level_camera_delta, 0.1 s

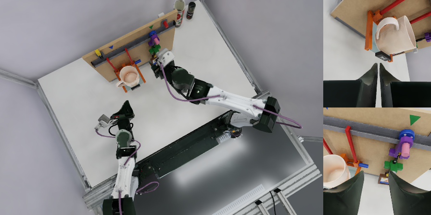R -26 671 288, -64 13 76, 76 -9 65, 42. L -173 797 119, -29 12 95, 52 -81 26, 3. Camera 958, 1 99 12, 100 -1 0

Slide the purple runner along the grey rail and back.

R516503526502513508501 L500500500500500500500
